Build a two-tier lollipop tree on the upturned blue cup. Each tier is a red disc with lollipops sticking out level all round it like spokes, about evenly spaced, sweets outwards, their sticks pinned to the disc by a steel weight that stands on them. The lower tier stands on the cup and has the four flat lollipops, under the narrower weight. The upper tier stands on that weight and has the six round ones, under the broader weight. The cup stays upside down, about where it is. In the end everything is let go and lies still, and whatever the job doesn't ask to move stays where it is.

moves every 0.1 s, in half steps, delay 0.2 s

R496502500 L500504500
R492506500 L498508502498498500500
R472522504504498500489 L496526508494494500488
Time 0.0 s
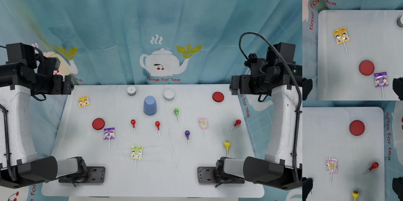C560 R581643345499590544600502498081 L403640347502587549600499498081

R454536505508498500489 L495544514490492501488
R426558508514496499478 L489578525482486501476
R415568513522498499483 L488600533478482501482
R405588521526500501474 L484624539478478501473
R404598532530502502482 L482634543480476501482
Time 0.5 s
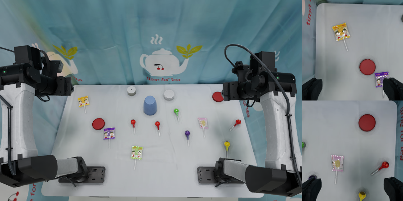C560 R569656343496591542600502505055 L403651349501591541600498502052

R402604542532506502479 L481638545482474501480
R401602548536508504488 L483638549482474501489
R399596552538508506491 L483638551484474501494
R397594554541508510500 L483638549484474501500
R399584558539508510500 L485630547484476501500
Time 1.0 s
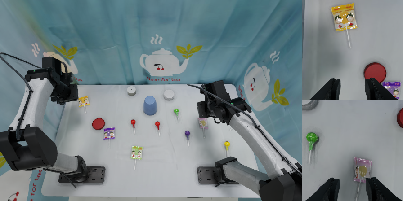C560 R547685342495588547599499514026 L400681355498597523599498516024

R399574556537508512500 L485620545484476501500
R415546555535510514500 L488596535488480501500
R433526550533510514500 L491576525490484501500
R458502542529510514500 L493544514494488502500
R476490533523510511500 L494526506496492502500
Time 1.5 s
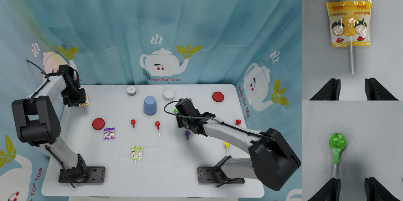C560 R530706346493583555599497516024 L398705363497599511596499528024

R489484525517508509500 L496512500496494502500
R493486518512506505500 L498506496
R497492512508506502500 L498506492494496502500
R500494508506504500500 L497506490494498502500
R500496506504504500500 L497506490494498502500
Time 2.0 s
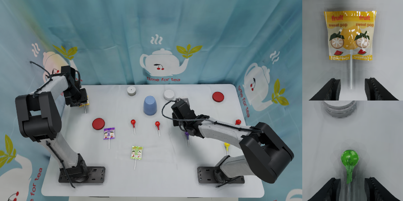C560 R527706349491578562599501514024 L398707365497599512595499531024

R500496506 L500506492494498502500
R500496504 L500504492
L502502494
L502498496
hold
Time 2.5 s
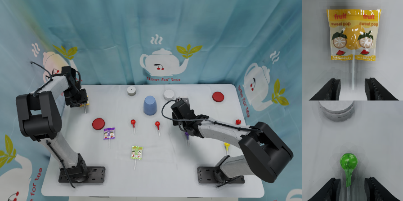C560 R527705350492577563599500512024 L397708364496599510595501532024

hold
hold
hold
hold
L500498504
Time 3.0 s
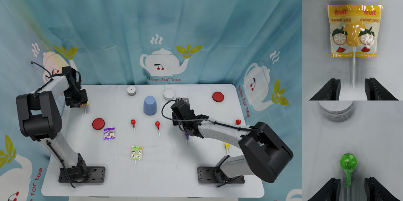C560 R527705350492577563599500512024 L398708363496600509595501532024

R496516496 L500512504
R492532492 L500526504
R492542492500498500500 L500536504502502498500
R498544492 L502546502
R500528500 L502544498
R498514504 L502536498
R498504504 L502526498
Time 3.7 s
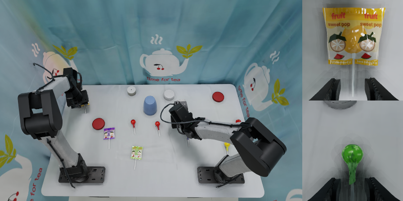C560 R526713349492578562599499513024 L398713364496599509595501532024

L502522498
R502504500 L502518496
R504506498 L502518494
R504506496 L504514494
R504506496 L504514492
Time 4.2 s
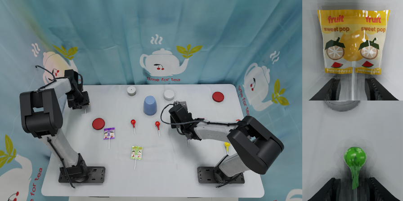C560 R525712350491577564599501513024 L398715365495599511595501532024

R504504498 L504514492
L504514492
L504512492
L502506496
L502504496
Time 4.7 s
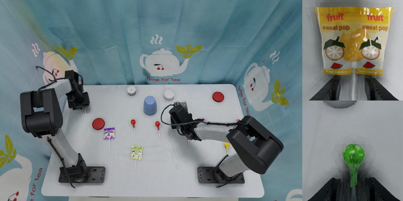C560 R526713349491577563599500513024 L398716364496599510595501532024

L500504496
R500500500500500500476 L500500496498500500476
R500500500500500500476 L502498496498500500476
R500500500500500500493 L502498496500500498492
L502498496
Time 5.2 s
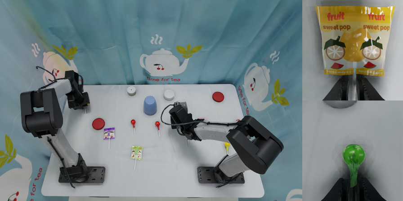C560 R526713349491577563599500513006 L398716364495599510595501532005

R502488500 L502494496
R504478502 L502488496
R525460517500504500498 L504468492498494498498
R544442532500506502498 L505448486496488498498
R578444560502510502498 L513434473494472496498
R597458577502510504498 L520422467496456496498
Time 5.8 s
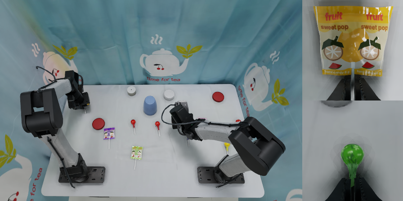C560 R530711350495577563600499509003 L398715363496600508594501533003

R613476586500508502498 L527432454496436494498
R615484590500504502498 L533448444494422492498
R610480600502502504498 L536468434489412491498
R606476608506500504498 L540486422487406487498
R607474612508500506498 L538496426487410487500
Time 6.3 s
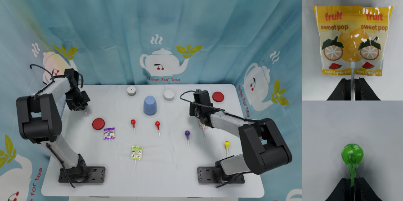C560 R556709363506579561600499492003 L402707357497600503581501559001

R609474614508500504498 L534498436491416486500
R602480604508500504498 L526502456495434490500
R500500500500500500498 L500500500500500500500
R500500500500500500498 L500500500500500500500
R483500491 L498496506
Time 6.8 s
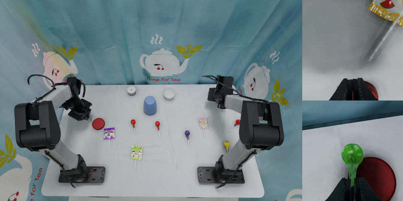C560 R584709381514578561598499478003 L408710344504600494546503589000

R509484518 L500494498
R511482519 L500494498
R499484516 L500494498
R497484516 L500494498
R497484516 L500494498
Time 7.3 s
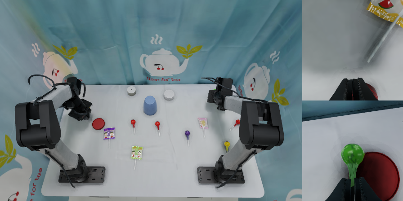C560 R581710378513580559598498480003 L407710345504600495549503587000

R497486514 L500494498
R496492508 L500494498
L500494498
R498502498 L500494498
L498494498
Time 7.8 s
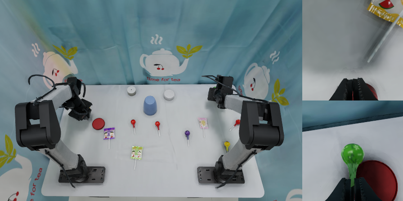C560 R581708380513578561598499480003 L408710345504600495548503588000

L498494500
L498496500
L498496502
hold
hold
